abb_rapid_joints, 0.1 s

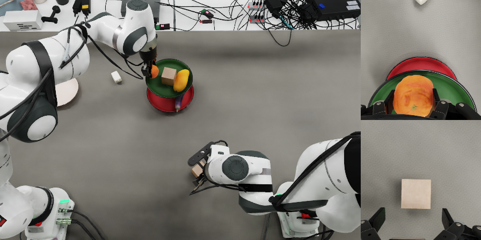R joints 49 -6 27 -161 -12 163 50, 108 -133 102, 14 11 -99, 61 -79 0, 89. L joints -37 34 1 -84 -3 118 -109, 568 98 190, -2 -3 -100, 96 -28 -1, 60. Camera -55 -1 1053, 39 -3 -92, -3 -100 2
T_ROB_R: MoveAbsJ [48.5,-5.8,26.8,-161.1,-12.1,163.2,50.2], vmax, fine, tool0;
T_ROB_R: g_MoveTo 88.6;
T_ROB_L: MoveAbsJ [-36.9,33.8,1.2,-84.5,-3.0,118.4,-108.8], vmax, fine, tool0;
T_ROB_L: g_MoveTo 60.1;

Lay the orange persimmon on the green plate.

T_ROB_R: g_MoveTo 88.8;
T_ROB_L: MoveAbsJ [-37.9,35.9,1.9,-81.8,-1.5,117.9,-110.9], vmax, fine, tool0;
T_ROB_L: g_MoveTo 19.8;
